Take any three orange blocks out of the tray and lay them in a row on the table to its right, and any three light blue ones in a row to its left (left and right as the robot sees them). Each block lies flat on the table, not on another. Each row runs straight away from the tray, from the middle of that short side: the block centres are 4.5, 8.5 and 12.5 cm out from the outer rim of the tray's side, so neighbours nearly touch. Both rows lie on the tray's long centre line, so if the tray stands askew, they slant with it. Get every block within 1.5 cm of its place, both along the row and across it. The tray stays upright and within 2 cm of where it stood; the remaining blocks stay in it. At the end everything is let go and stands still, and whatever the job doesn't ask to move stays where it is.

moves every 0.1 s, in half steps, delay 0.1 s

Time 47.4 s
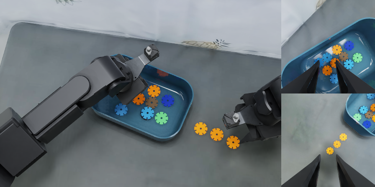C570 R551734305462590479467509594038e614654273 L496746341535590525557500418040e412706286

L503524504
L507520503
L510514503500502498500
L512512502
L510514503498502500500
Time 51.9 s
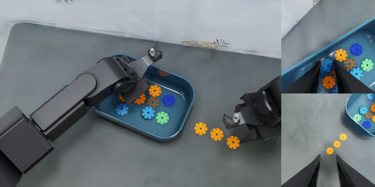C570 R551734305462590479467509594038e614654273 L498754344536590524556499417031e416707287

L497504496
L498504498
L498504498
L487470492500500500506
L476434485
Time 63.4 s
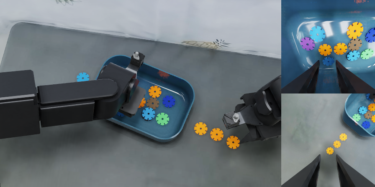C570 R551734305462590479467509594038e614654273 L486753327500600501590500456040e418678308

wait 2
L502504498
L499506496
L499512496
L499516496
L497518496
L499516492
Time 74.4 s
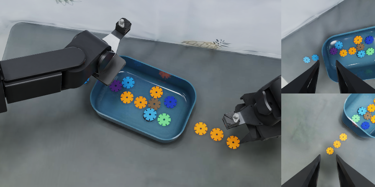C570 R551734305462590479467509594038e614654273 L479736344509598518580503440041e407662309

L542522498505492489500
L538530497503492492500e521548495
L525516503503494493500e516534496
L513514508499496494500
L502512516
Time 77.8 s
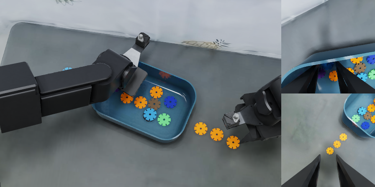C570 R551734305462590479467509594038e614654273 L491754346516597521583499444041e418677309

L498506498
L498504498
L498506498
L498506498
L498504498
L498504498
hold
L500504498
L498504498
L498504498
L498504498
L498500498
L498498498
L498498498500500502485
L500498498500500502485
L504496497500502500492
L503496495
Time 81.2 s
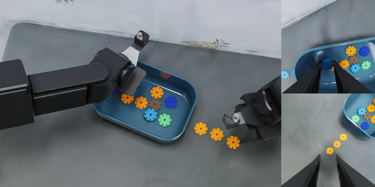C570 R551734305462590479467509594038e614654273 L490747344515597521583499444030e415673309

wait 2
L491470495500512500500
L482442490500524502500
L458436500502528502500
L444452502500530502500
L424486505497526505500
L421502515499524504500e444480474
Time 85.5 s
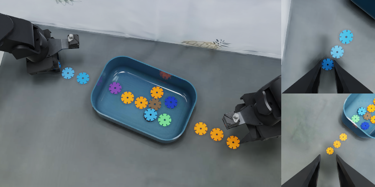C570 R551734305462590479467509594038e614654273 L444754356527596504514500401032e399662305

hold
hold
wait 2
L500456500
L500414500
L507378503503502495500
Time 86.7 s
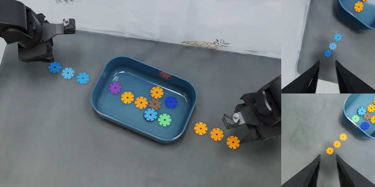C570 R551734305462590479467509594038e614654273 L444735356525597503514500401039e393652302

L500486502e489504492
L500488502
L493494497
L494494499
L498496500
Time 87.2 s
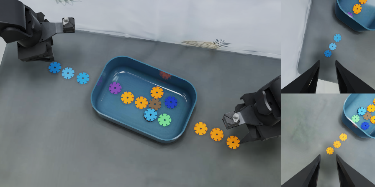C570 R551734305462590479467509594038e614654273 L444734356526597503514500401039e392653302

L502496502
hold
hold
hold
hold
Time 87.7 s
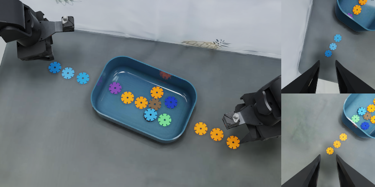C570 R551734305462590479467509594038e614654273 L444733356526596504514500401039e392652301

hold
hold
hold
hold
hold
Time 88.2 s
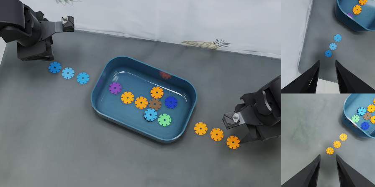C570 R551734305462590479467509594038e614654273 L444734356526596504514500401039e392653301

hold
hold
hold
hold
hold
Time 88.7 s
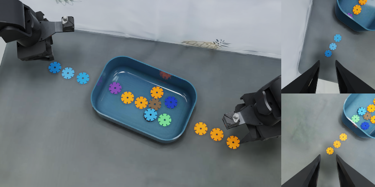C570 R551734305462590479467509594038e614654273 L444734356526596504514500401039e392653301

done
